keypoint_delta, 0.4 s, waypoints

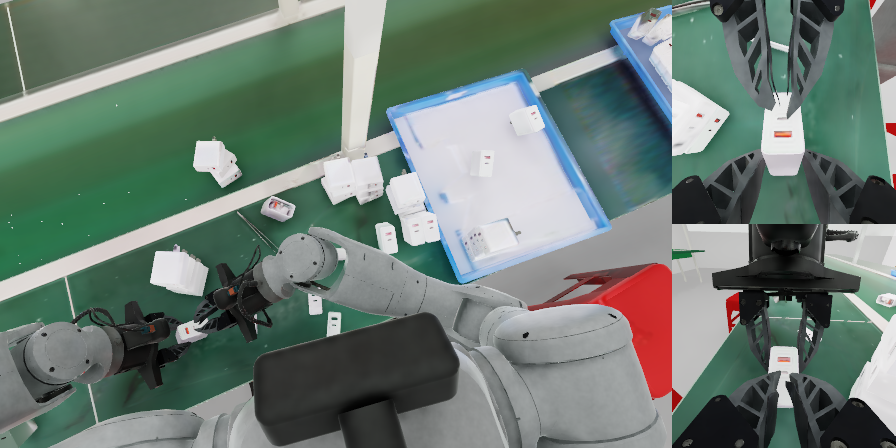R -249 756 49, -83 39 -40, -44 0 90, 11. L -293 777 27, 36 92 17, 42 0 -91, 28. Camera 823, 0 95 31, 100 0 0

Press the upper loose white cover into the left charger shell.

R508483502498502504502502496 L501500500494499512506499487
